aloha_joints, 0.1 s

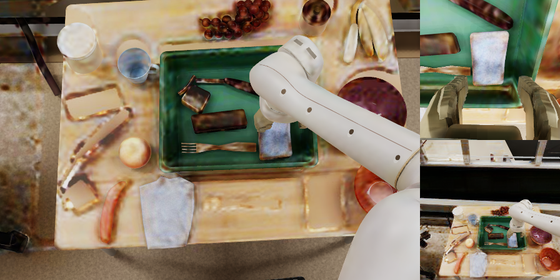R joints -22 48 53 81 -40 71 -140, 535 -207 94, -1 0 -100, -5 -100 0, 80. Camera 154 -20 1323, 28 -3 -96, -10 -99 0
[-0.392, 0.846, 0.926, 1.416, -0.691, 1.233, -2.449, 0.51]

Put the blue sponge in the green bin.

[-0.432, 0.773, 0.941, 1.404, -0.635, 1.284, -2.500, 0.52]
